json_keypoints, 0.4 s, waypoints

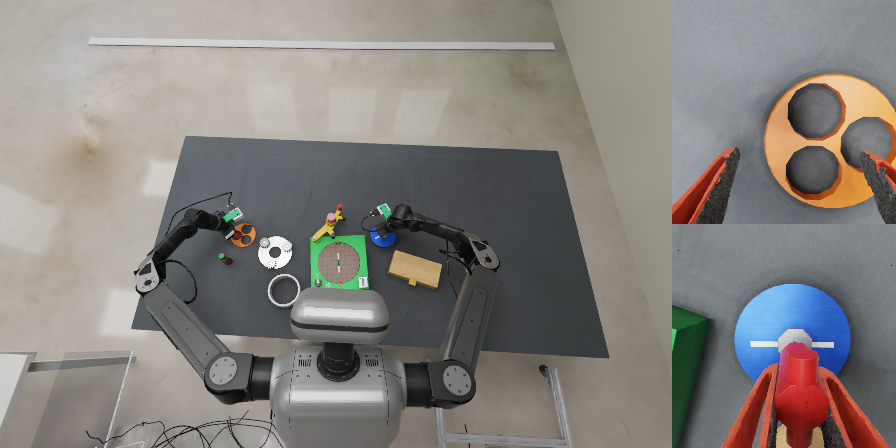R 505 -178 76, 17 6 -98, 41 -91 2, 22. L 514 438 41, 21 -26 -94, -79 -61 -1, 75. Camera 78 5 1225, 37 1 -93, 3 -100 0
{"right": {"points": [484.2, -185.8, 194.2, 496.6, -159.3, 75.9, 513.7, -197.6, 76.6]}, "left": {"points": [488.0, 469.7, 153.7, 476.1, 408.9, 40.4, 551.3, 467.0, 41.3]}}

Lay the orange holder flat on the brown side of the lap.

{"right": {"points": [484.2, -185.9, 194.2, 501.0, -169.1, 76.1, 509.3, -187.9, 76.4]}, "left": {"points": [488.2, 465.2, 127.0, 475.6, 403.4, 14.2, 551.5, 462.0, 14.4]}}
